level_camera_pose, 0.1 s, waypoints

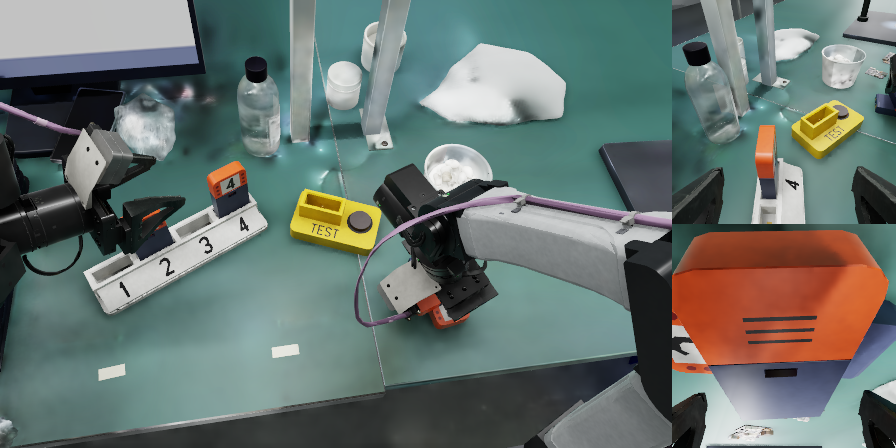R 222 658 314, 35 90 24, -49 -4 87, 78. L -170 508 349, 76 28 59, 61 1 -79, 65. Camera 707, 7 86 51, 100 -8 0
R555665329535590524451496587078 L457627337576528559561501421065

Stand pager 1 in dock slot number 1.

R557668330537590521452499588078 L457627337576528559562501421066
